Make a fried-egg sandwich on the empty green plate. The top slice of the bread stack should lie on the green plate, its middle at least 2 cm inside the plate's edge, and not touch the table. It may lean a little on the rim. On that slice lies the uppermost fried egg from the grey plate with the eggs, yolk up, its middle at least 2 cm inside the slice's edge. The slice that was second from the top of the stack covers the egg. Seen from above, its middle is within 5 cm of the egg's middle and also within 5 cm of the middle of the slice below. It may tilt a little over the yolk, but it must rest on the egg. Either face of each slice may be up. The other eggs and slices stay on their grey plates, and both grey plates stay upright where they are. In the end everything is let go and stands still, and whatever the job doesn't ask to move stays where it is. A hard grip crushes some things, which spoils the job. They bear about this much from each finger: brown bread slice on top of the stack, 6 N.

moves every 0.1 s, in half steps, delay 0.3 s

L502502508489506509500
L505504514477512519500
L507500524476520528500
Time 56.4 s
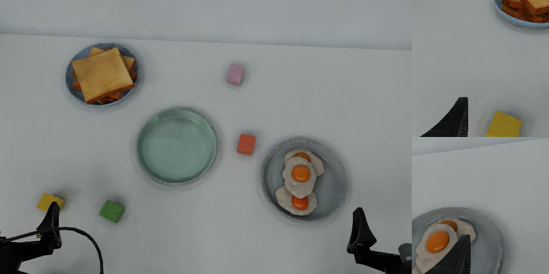C568 R578642264512538592598507484100 L419642270495546589600498507100

L510492531482526533500
L510492537488530537500
L510492539490532539500
L513494541494534538500
L515494543496536536500
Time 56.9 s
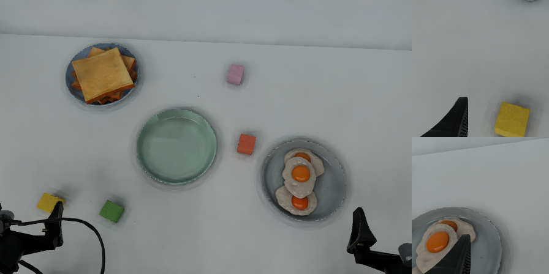C568 R578642264512538592598507484100 L420645272495560579599515495100

L515494545498536536500
L515494547500536536500
L513494547500536536500
L515494547502538536500
L515496549504538534500
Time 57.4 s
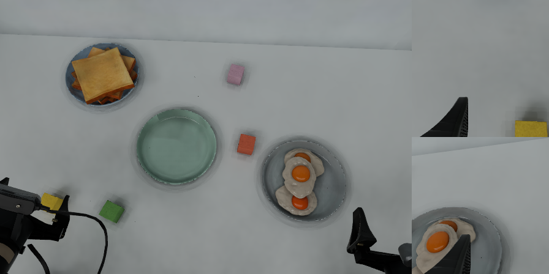C568 R578642264512538592598507484100 L422646279497564576587539471100

L515496549504540534500
L515498549506540534460
L517498551506540532460
L517498551508540532460
L519498553508542530478
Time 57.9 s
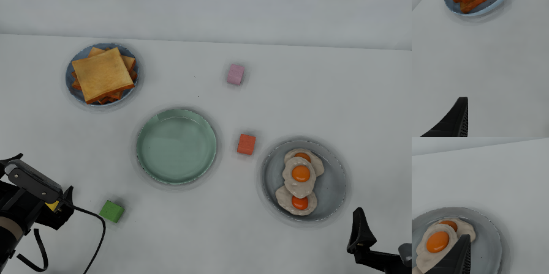C568 R578642264512538592598507484100 L424646288500565576565558451085

L519498553510542529491
L519498553512542527500
L519500551512542527500
L519500551514542527500
L519500553516542525500
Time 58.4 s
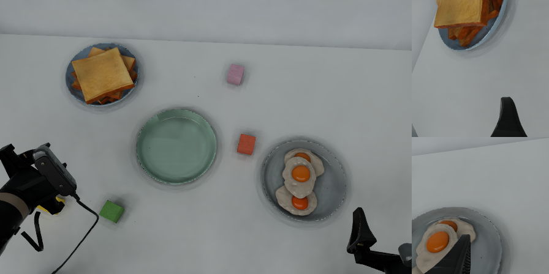C568 R578642264512538592598507484100 L426648297507563577536570439043

L519500555515542523500
L519500551517540521500
L519500543515536517500
L516500535515532513500
L513498523510520507500
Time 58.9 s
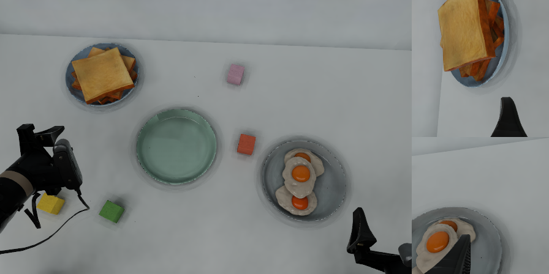C568 R578642264512538592598507484100 L429650307518560578505579439043

L511498521508518505500
L509498521508516505500
L511498521508516505500
L511498521510516505500
L511498521510516505500
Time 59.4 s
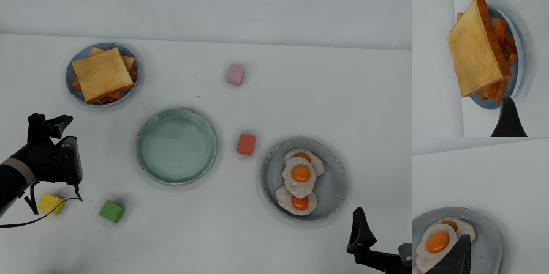C568 R578642264512538592598507484100 L430650311525557578491582444043

L509498517508514504500
L507498512506510502500
L506498508504506500500
L506498506
L504498504
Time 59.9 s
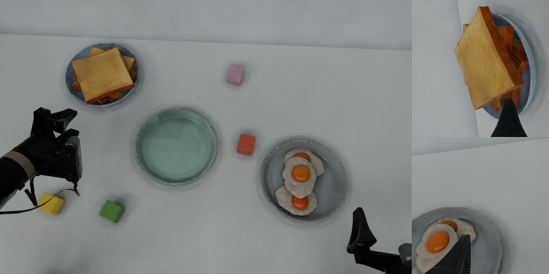C568 R578642264512538592598507484100 L431651314531554578482584449043

L504498504
L504498504
hold
hold
hold
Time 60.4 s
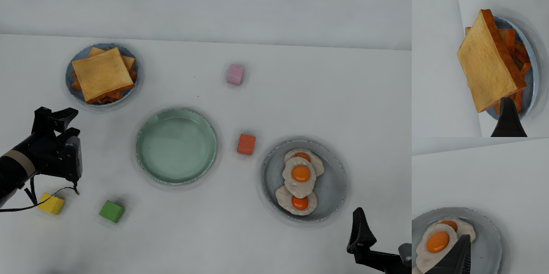C568 R578642264512538592598507484100 L432651315532553578481585450043

hold
L499512524
L501524548
L500530566
L501530574
L502530572
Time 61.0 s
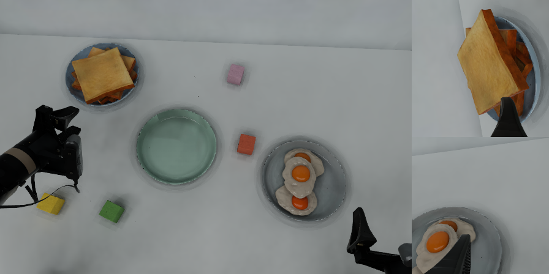C568 R578642264512538592598507484100 L432653318532554578480584450043

L504530568
L507526554
L511524541
L512520533
L512520529
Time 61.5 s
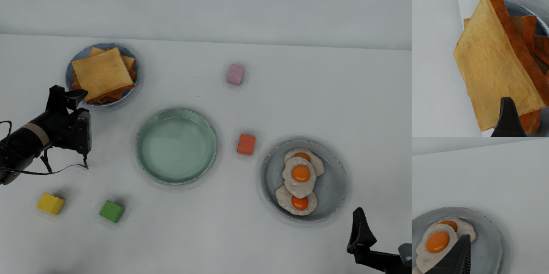C568 R578642264512538592598507484100 L432660333532554578480584450043

L509510519
L505504510
L504486504510498495500
L502470504519498491500
L502466500525498488488
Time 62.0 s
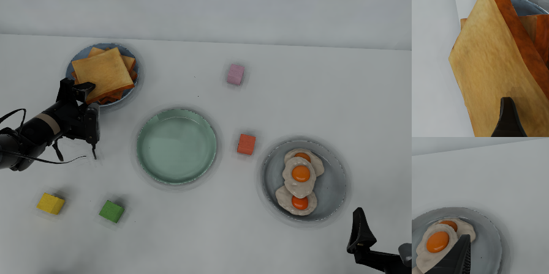C568 R578642264512538592598507484100 L434664338532554578480584450043

L500472494527498488488
L496474494527498488483
L496474494529498486488
L496480496519498491483
L496486496510498495488
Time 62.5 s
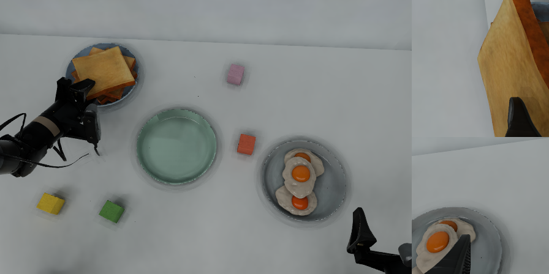C568 R578642264512538592598507484100 L435658338536539585485592464029

L496488496
L496486496
L496472496
L496460496
L498470494
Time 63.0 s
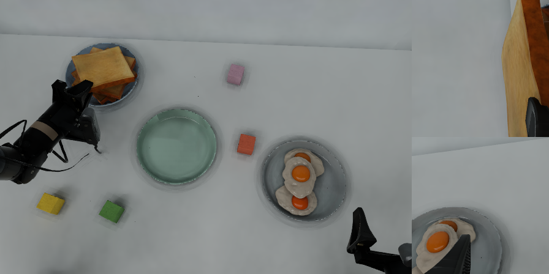C568 R578642264512538592598507484100 L435655339537528588489596474007

L498486494
L498496494
L498498494
L498498494
L498498494
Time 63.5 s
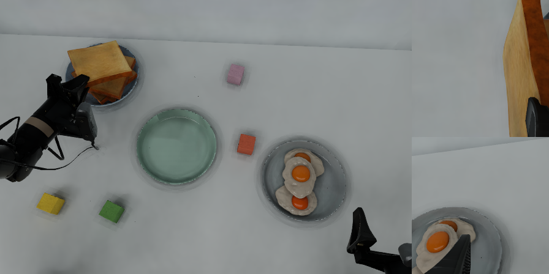C568 R578642264512538592598507484100 L435650339537528589490596475007

L498500496
L498502496
hold
hold
hold
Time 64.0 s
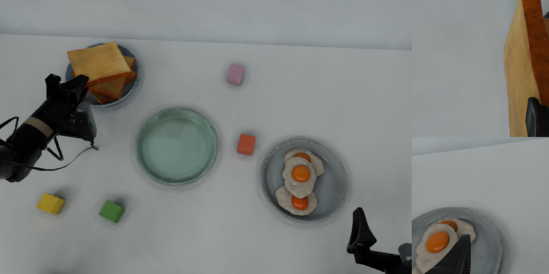C568 R578642264512538592598507484100 L434650338537528589490596473007

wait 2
L502480500
L500462500
L508458498500504500500
L516466493500506500500
L529482488500512502500
